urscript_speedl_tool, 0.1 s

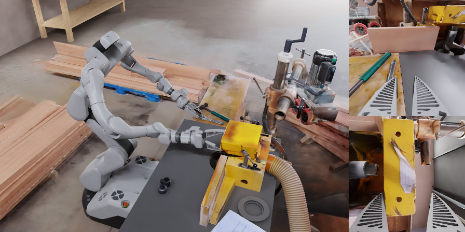R 272 1074 1328, 96 -11 -26, -10 -99 3, 116. L 170 1219 1804, 76 50 -42, -48 0 -87, 41. Camera 1288, 0 56 83, 100 0 0

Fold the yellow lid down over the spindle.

speedl(in_tool([-0.001, -0.030, -0.006, 0.07, -0.01, 0.00]), a=5) # right
rq_move(10) # right
speedl(in_tool([0.000, 0.000, 0.000, 0.00, 0.00, 0.00]), a=5) # left
rq_move(166) # left
